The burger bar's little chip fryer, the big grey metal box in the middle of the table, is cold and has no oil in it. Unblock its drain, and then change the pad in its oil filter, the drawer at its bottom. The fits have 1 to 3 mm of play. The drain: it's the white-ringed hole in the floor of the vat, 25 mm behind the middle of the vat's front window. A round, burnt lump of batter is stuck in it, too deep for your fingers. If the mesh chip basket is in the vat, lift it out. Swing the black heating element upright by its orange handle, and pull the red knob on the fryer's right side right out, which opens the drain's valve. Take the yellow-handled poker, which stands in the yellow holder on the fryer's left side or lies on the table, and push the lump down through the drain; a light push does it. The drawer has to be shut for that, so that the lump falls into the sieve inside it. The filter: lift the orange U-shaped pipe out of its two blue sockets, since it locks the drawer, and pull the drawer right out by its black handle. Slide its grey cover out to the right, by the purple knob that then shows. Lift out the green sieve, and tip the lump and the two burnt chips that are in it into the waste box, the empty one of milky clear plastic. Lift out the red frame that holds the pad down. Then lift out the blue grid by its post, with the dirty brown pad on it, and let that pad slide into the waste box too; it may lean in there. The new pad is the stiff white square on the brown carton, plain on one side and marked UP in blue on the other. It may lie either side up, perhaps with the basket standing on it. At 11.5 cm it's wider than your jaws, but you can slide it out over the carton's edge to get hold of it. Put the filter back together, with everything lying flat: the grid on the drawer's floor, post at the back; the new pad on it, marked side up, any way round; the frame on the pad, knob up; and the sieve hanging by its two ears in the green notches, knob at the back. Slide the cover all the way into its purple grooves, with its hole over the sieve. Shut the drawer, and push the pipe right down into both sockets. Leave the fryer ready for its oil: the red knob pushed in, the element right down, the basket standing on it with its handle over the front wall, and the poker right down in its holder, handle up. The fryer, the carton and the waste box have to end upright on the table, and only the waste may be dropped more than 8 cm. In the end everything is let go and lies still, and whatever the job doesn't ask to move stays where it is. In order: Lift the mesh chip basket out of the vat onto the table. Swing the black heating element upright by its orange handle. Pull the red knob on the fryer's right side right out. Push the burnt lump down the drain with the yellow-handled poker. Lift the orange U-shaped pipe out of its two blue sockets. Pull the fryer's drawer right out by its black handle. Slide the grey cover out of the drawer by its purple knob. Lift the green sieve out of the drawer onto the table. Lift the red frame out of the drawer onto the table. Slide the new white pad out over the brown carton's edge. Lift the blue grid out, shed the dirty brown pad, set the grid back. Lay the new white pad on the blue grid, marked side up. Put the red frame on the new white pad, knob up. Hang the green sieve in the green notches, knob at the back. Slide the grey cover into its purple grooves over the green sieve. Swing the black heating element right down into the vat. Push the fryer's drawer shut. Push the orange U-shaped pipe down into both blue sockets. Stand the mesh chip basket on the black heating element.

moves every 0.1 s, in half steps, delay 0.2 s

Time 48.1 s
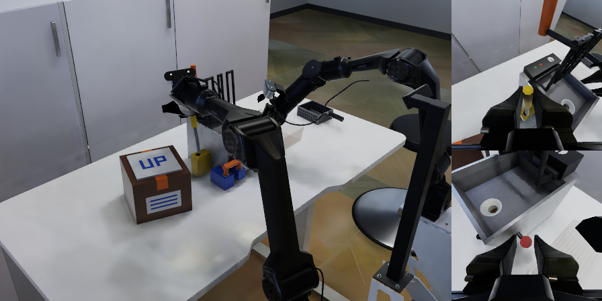C531 R525665555432573500498497600030 L477643537500560580599486511016

R532464501
R535462506
R534470505
R532476507
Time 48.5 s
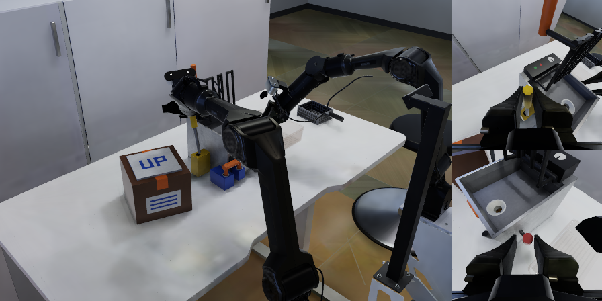C531 R527662554431573498496499600030 L477643537500560580599486511016

R530480507
R527484508
R525486506
R525486506
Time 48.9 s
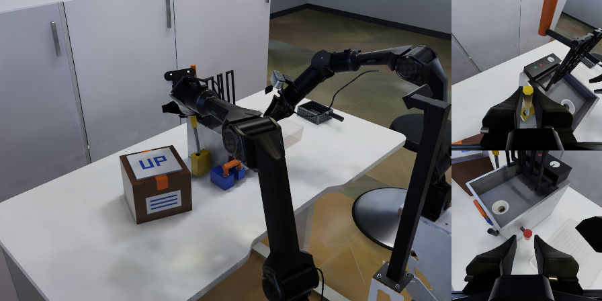C531 R530658555431572498496499600030 L477643537500560580599486511016

R524486508
R524486508
R520490507
R515494506
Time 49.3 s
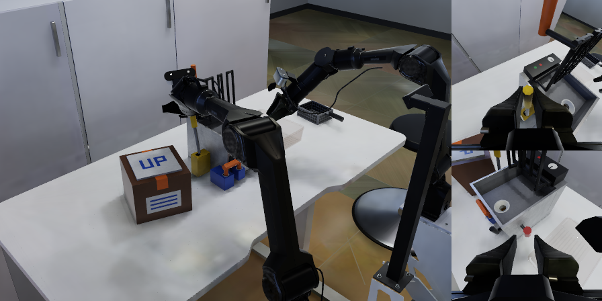C531 R532656555431572497496500600030 L477643537500560580599486511016

R512496507
R511498506
R511498506
R511498506
R509496504
R505498504
